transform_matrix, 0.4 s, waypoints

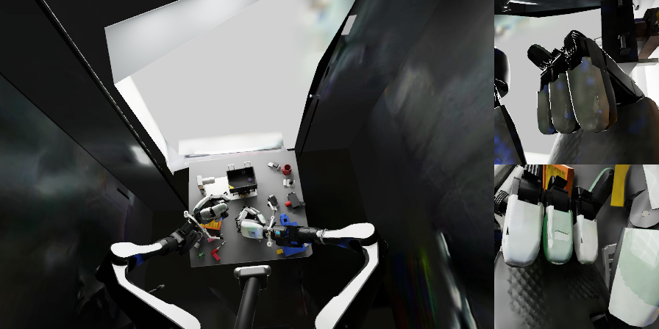R 414 18 15, 40 17 -90, 15 -98 -12, 12, tips 47 87 67, 52 51 73, 23 78 2, 36 76 -13, 48 75 -28. L 403 94 176, 32 -50 81, 77 -37 -53, 19, tips 30 -99 64, 34 -57 69, 9 -85 -1, 27 -83 -16, 40 -82 -29. Camera 74 8 1189, 43 0 -90, -4 -100 -2
right matrix: 0.903 0.148 0.403 0.414 0.084 -0.981 0.173 0.018 0.421 -0.123 -0.899 0.015; gripper: 0.012; thumb: 0.047 0.087 0.067; index: 0.052 0.051 0.073; middle: 0.023 0.078 0.002; ring: 0.036 0.076 -0.013; little: 0.048 0.075 -0.028
left matrix: -0.559 0.765 0.319 0.403 -0.785 -0.366 -0.500 0.094 -0.266 -0.530 0.805 0.176; gripper: 0.019; thumb: 0.030 -0.099 0.064; index: 0.034 -0.057 0.069; middle: 0.009 -0.085 -0.001; ring: 0.027 -0.083 -0.016; little: 0.040 -0.082 -0.029

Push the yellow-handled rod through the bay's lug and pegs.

right matrix: 0.903 0.147 0.404 0.427 0.082 -0.981 0.173 0.021 0.422 -0.123 -0.898 0.016; gripper: 0.007; thumb: 0.048 0.087 0.067
left matrix: -0.556 0.767 0.321 0.403 -0.787 -0.362 -0.499 0.094 -0.266 -0.530 0.805 0.175; gripper: 0.024; thumb: 0.030 -0.098 0.064; index: 0.034 -0.058 0.068
